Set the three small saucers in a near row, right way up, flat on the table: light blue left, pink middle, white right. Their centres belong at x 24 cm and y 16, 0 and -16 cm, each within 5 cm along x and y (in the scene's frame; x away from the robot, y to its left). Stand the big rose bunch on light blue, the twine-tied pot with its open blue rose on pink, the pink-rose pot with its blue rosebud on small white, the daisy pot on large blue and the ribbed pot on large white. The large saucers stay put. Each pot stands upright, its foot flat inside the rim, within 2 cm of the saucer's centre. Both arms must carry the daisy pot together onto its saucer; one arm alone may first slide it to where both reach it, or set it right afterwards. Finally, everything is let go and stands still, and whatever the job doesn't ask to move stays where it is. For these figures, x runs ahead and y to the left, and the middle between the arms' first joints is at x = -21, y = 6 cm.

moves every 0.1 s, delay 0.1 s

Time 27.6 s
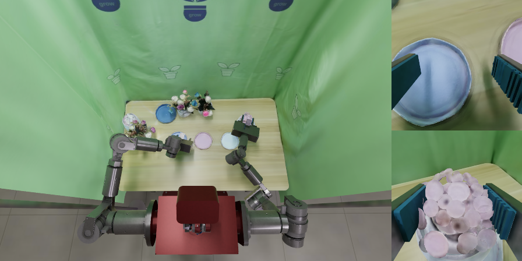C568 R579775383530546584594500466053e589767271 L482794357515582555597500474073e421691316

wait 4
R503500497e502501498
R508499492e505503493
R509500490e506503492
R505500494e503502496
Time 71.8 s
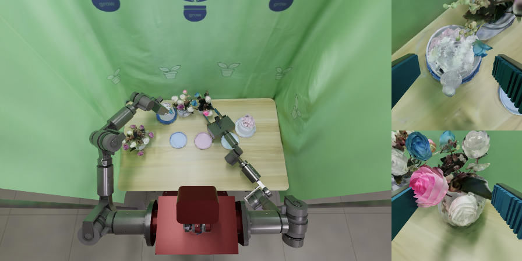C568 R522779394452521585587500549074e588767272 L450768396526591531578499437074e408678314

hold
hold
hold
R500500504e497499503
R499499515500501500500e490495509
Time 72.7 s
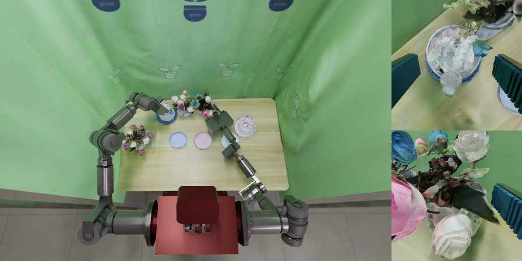C568 R519780403454521586588499548074e581764277 L450768396526591531578499437074e408678314

R495499505e494496505
hold
hold
hold
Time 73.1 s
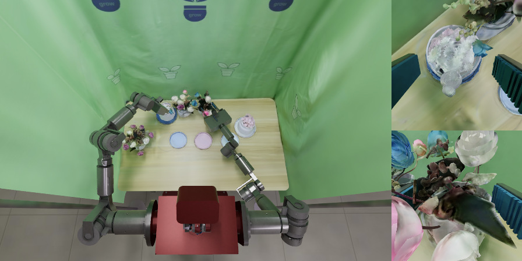C568 R517780406453520586588500548074e578762280 L450768396526591531578499437074e408678314

hold
R500500500500500500470
R500500500500500500470
R500500500500500500478
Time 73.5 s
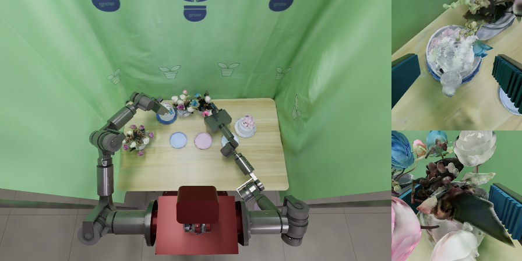C568 R517780406453520586588500548067e578762280 L450768396526591531578499437074e408678314

R500500500500500500478
R500500500500500500478
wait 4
R502489503e507498504
R504469505501501500490e519495511
R500461500500500500490e526493514
R499474497e521494511
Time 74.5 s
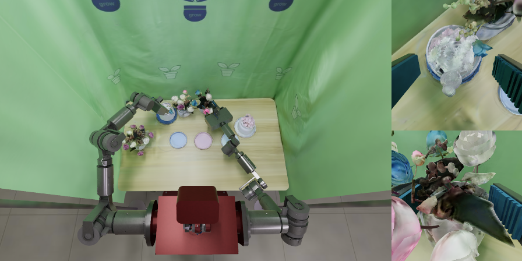C568 R518772407454521586588500547067e582761282 L450768396526591531578499437074e408678314

R499492497e509497504
hold
hold
hold
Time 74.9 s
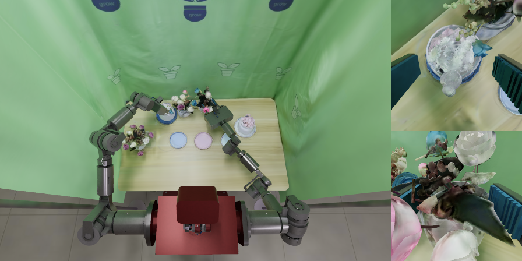C568 R517768405454521586588500547067e587760284 L450768396526591531578499437074e408678314

hold
R501502498e503501499
R506505492499501500490e507505493
R514509483e512512483
R521513474499502501490e516516473
R528513467499504501490e521518466
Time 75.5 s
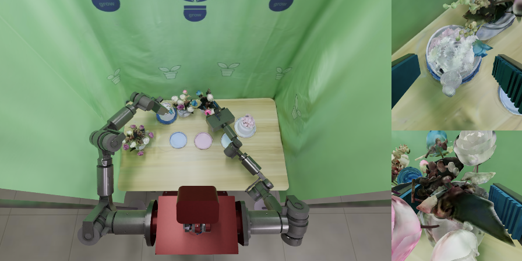C568 R520768402454521586588500547067e589761282 L450768396526591531578499437074e408678314

R532513461499504500490e523518460
R536509457499504500490e526515455
R537507454499505500490e527512452
R538502452499505499490e526507450
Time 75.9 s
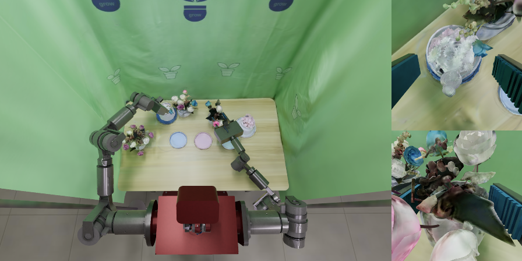C568 R535773383460522589591502541067e601769262 L450768396526591531578499437074e408678314

R538494453500505499490e526503451
R535492456500505499490e524498454
R530490460500504499490e521495459
R525490467500503500490e517494466
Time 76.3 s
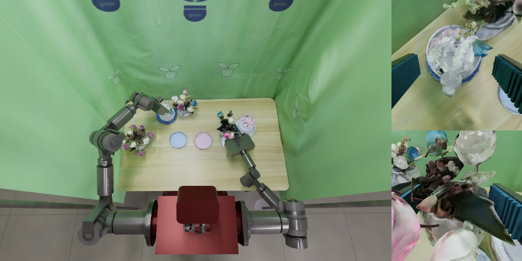C568 R550770364466522592594501534067e611770243 L450768396526591531578499437074e408678314

R519491476500502499490e513494475
R510495486e508496486
R503498494e503498495
hold
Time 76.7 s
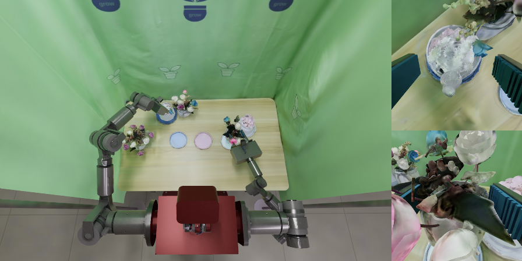C568 R556766355469522592595500532067e616768233 L450768396526591531578499437074e408678314

hold
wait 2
R502506502501501500490e494502494
R504523504e484504485
R502539502e479504480
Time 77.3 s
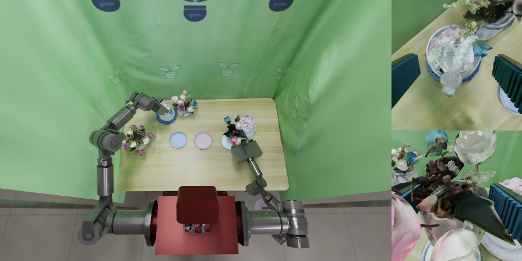C568 R557766355469520593595499532067e615769233 L450768396526591531578499437074e408678314

R500538497499499500490e484502482
R499518496e493500492
R500502499
hold
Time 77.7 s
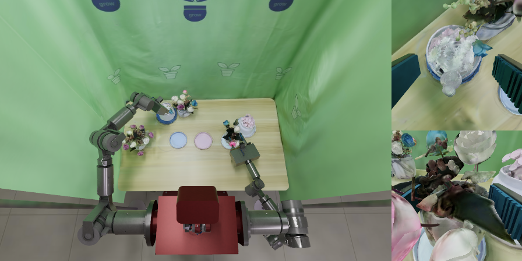C568 R558779355469521593595499532067e609770226 L450768396526591531578499437074e408678314

hold
hold
R500501500499500500514
R500500500500500500509
hold
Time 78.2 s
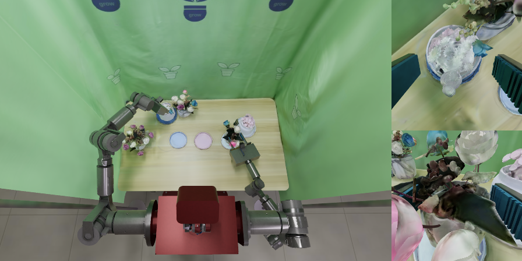C568 R558779355468521593595499532073e609769226 L450768396526591531578499437074e408678314

hold
hold
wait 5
R502498495e503498496
R506491482e509493483
